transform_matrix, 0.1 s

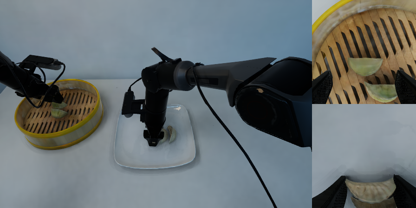R 342 2 22, 0 9 -100, 100 -4 0, 54. L 461 338 82, 43 -13 -89, -30 -96 0, 74. Camera -27 -13 513, 72 0 -70, -1 -100 -2
right matrix: 0.040 0.999 0.005 0.342 0.995 -0.040 0.089 0.002 0.090 0.001 -0.996 0.022; gripper: 0.054
left matrix: 0.852 -0.296 0.432 0.461 -0.264 -0.955 -0.134 0.338 0.453 0.000 -0.892 0.082; gripper: 0.074

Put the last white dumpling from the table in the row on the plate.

right matrix: 0.043 0.999 0.014 0.345 0.995 -0.044 0.091 0.000 0.091 0.010 -0.996 0.022; gripper: 0.048
left matrix: 0.852 -0.297 0.431 0.460 -0.264 -0.955 -0.135 0.337 0.452 0.001 -0.892 0.082; gripper: 0.075
